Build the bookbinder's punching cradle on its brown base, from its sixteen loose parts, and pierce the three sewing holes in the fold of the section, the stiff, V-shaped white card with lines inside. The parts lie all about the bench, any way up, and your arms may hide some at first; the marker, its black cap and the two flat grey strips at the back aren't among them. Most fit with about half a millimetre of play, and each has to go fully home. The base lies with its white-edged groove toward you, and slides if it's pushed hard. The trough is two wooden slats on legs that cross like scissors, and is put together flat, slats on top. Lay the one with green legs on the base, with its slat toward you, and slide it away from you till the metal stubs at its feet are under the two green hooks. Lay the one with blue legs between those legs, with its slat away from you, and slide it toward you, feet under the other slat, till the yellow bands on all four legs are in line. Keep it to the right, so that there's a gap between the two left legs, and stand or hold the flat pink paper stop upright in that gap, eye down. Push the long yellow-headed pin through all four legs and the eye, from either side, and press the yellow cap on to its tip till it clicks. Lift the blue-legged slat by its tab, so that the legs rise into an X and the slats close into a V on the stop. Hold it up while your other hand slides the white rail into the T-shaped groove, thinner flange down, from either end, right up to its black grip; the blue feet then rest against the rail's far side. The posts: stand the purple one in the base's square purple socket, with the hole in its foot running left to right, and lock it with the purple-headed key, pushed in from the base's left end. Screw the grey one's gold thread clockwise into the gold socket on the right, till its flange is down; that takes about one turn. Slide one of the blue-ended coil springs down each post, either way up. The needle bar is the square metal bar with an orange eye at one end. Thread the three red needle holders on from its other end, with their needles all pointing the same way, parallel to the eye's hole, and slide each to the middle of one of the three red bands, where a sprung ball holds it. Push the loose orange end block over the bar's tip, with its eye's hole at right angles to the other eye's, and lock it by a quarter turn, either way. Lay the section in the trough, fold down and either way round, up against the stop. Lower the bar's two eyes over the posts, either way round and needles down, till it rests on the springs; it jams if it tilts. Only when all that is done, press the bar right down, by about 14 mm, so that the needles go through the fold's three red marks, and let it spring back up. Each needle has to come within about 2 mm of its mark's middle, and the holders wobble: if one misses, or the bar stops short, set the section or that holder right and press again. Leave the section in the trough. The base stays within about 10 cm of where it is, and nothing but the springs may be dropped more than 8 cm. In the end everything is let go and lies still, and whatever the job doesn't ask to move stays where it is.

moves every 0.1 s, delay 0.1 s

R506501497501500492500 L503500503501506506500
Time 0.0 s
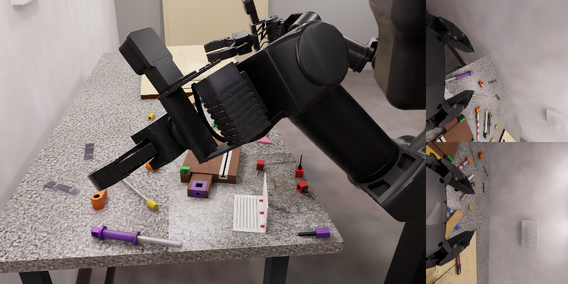C529 R487576528404528491490500600103e624566494 L457577366428560536545500589103e575569354

R512503494501500485500 L505500505501511511500
R513498492503500483500e500491533 L510508502502511510500
R513498492503500483500e493491536 L511507503503512511500e532497486
R513497491503499483491 L511507503504512511500e530494479
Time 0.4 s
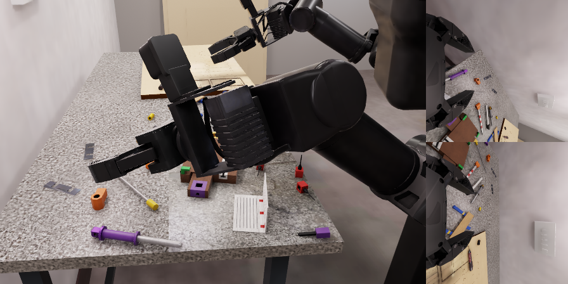C529 R492578526413548492492501600103e623564502 L459575370426546550559507581103e583570355

R511497492502499484491 L513510499502511511500
R510496492503499484482 L512509502503512511494
R510497493503498486486 L512508504504512511494e510493480
R503494495502499492491 L506506501502506506495e507492476
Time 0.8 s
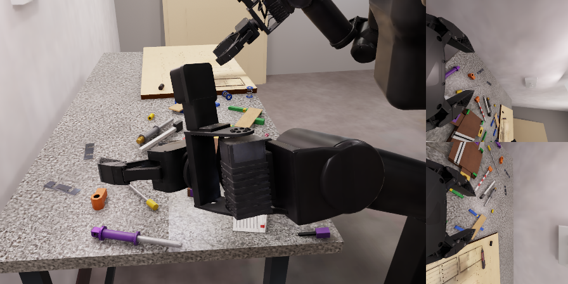C529 R498580522428569493491501600090e614561514 L463575373430529566571515569102e591568349

R506497499502501488487e486455563 L508509501502507504495
R512499502503503482489e475445569 L510502508505512509500
R519497500503503477482e466435571 L510505507506512510495
R524494500504503473487e465415576 L509502508507512511500e484497488
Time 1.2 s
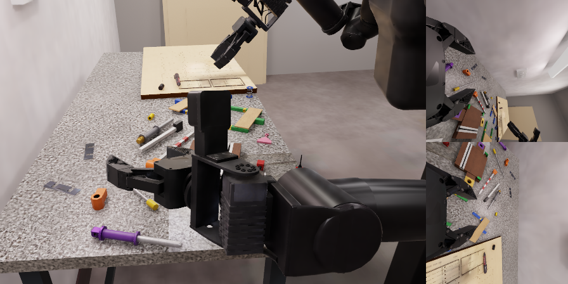C529 R499582518435576492489501599075e609553527 L467576375438517576578521559096e591567344

R529491502504503469488e463399577 L509502509508513510495e479497488
R535492508505505466493e459394568 L510505508507514508500
R539496516506507463500e456404551 L509502509508514508495
R540499523508509463500e455421533 L509500510509514507500
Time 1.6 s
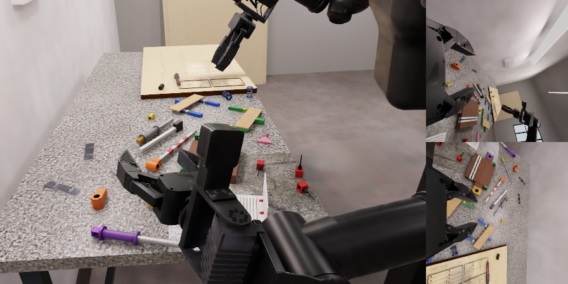C529 R502581510452587489483503599062e599535543 L472576379453499588585527545091e582566342

R536500524509509465500e457441517 L509499511510514506495
R528499518508507470500e459460506 L509499512510514505500
R514498512505504482500e474475502 L510499514510515502495e468494500
R501498508503501495500 L511498515510516500500e471493498
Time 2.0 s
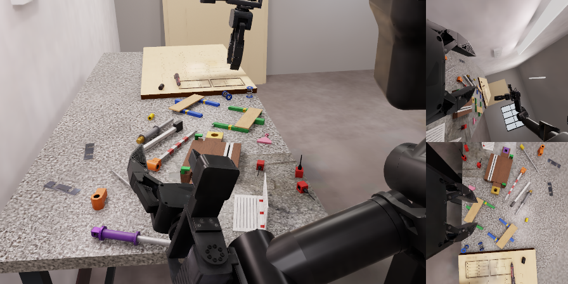C529 R514582513489599497491502600062e585517549 L478576384474482595591528530086e570566345

R498498504 L515502514507517496494
L514500515507515494500
Re500487503 L516499516506514491495
Re500485504 L517500517504514489500e500496490
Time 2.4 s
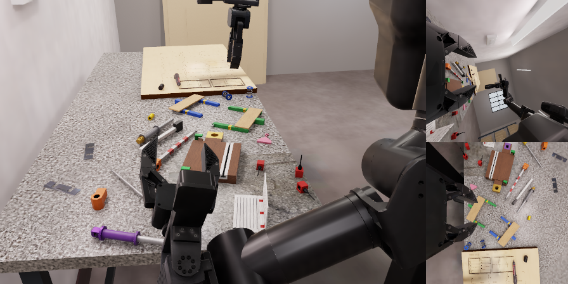C529 R514581514491600499492501600062e583514550 L485576389495472596598519511081e562564345

R500497503 L519501516501512487495e509495479
L520505515497511484500
L521504514495509483494
L520503513493507483500
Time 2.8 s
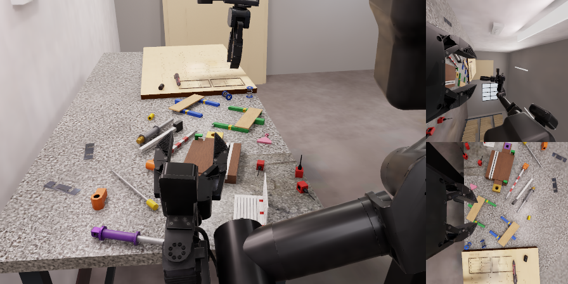C529 R514581514491600499492500600062e583511551 L491576396504471596600499496076e566563338

Re500491502 L520503511491504483495
Re500489502 L519503511490502484500
R499499502 L519504510490501484495e520480465
L518504510489500484500e517477466
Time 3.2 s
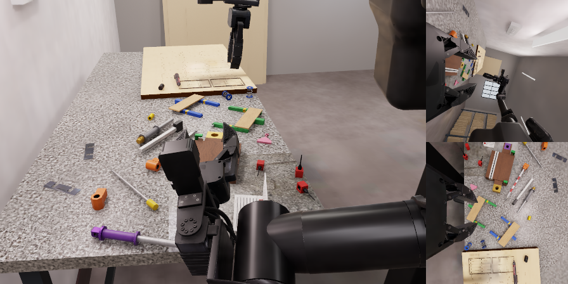C529 R515581514491600499492500600062e583509551 L496576401501482598596474494071e575558327

L519505510487500485495
L517502509487499487500
L516502508487497487495
L516502507487496487500
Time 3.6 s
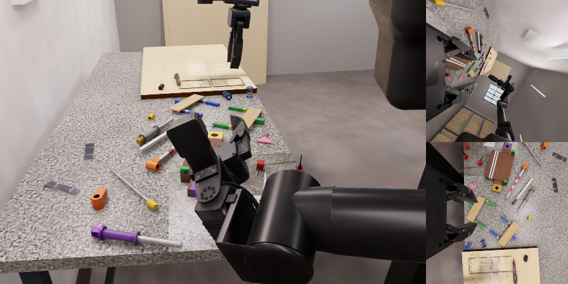C529 R514581514491600499492500600062e583508551 L501577406496499600589454503066e580549315

Re500493501 L516503507486496488495
Re500493501 L514502507486496489500
R500498502 L513501507486495489500
L513501507485494490500
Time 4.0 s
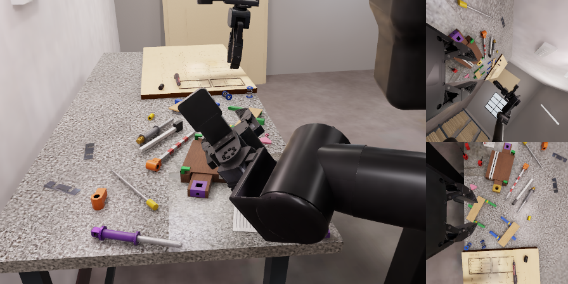C529 R514581514491600499492500600062e583507551 L506578409489520597578441521061e584539307

L513501507485494491500e504491494
L512501507486494491500e501497498
L509498508486493492500
L509498507486493492500
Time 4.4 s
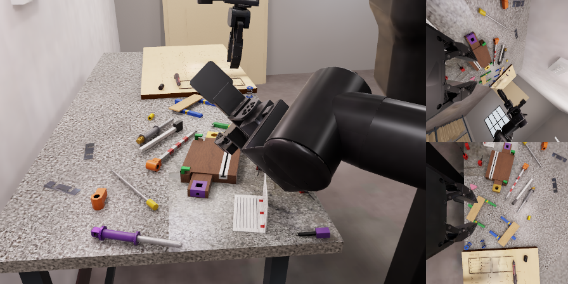C529 R514581514491600499492500600062e583506551 L510580411484543589565437542061e584535304

L507497507486493494500
L506498506485493494500
L508498507485493493500
L507498507485493494500
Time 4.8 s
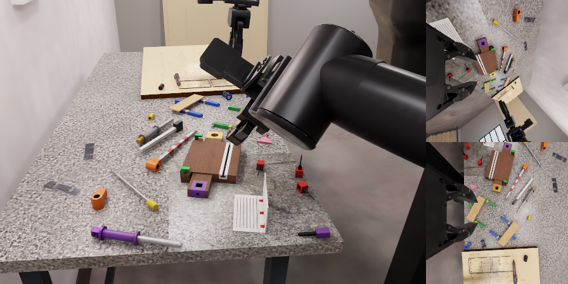C529 R514581514491600499492500600062e583506551 L514580413481564575551441563061e578534304

L506498508486493495500
Re500494501 L506498507486493494500
Re499494501 L506497508486493494500
R499499502 L503495509486493495500
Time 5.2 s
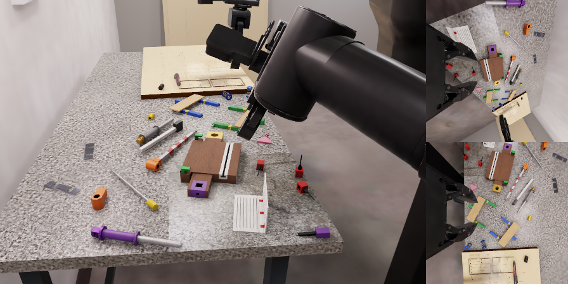C529 R515581514491600499492500600062e583506552 L517582414480581555536454581061e567535306

L504495511487493495500
L504494512487492496500
L506495511487492495500
L507495512488493495500e435462510
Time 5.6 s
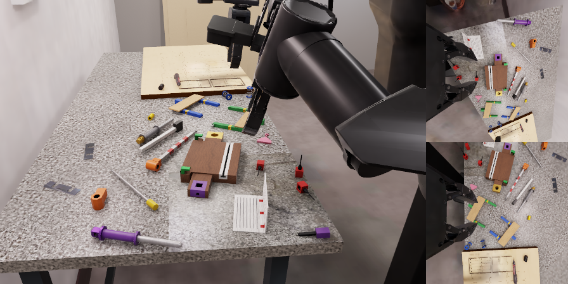C529 R514581514491600499492500600062e583505552 L520582416483593533520470593061e554542317

L500496504491497499500e450459502
L496496499488496499500e445450510
L499497501485493497500
L498495502483492497500
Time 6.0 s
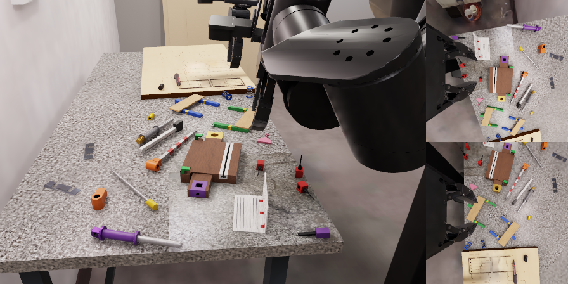C529 R514581514491600499492500600062e583505552 L523582419489598518510483598061e534529322

L497494502482491497500e440431549
L492494501488495501500
L488493502497501505500
L496498500
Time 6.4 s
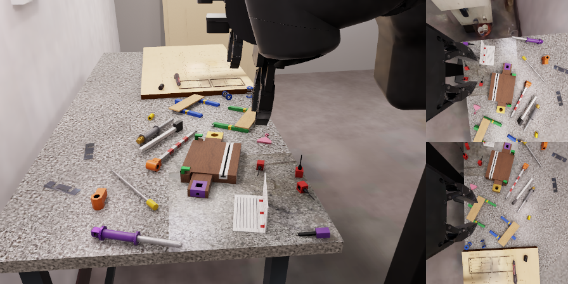C529 R514581514491600499492500600062e583505552 L523581420492600500501500600061e516510335

hold
hold
hold
R512509496500508498500
R524517492500515497500
